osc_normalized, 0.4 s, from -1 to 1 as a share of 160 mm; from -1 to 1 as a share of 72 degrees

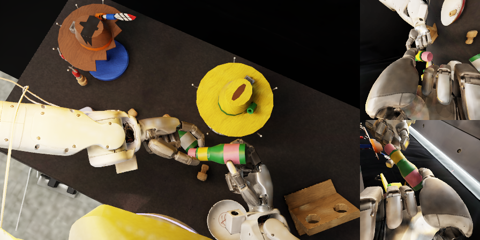R 367 -30 237, 14 88 46, -81 -16 57, 44, tips -47 -67 197, -44 -123 201, -22 -78 100, -2 -81 93, 16 -87 81. L 339 42 215, -19 -92 -35, 74 10 -66, 48, tips -48 67 193, -46 129 199, -20 79 100, 0 81 94, 18 85 83. Camera 246 37 955, 20 10 -98, 45 -90 0

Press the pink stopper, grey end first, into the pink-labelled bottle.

[0.057, -0.214, -0.113, -0.203, 0.017, 0.127, 1.00, 0.000, 0.000, 0.000, 0.000, 0.000, 0.000, 0.000, 0.000, 0.000, 0.000, 0.000, 0.000, 0.000, 0.000, 0.000, -0.002, 0.234, 0.040, 0.000, 0.000, 0.000, -0.03, 0.000, 0.000, 0.000, 0.000, 0.000, 0.000, 0.000, 0.000, 0.000, 0.000, 0.000, 0.000, 0.000, 0.000, 0.000]
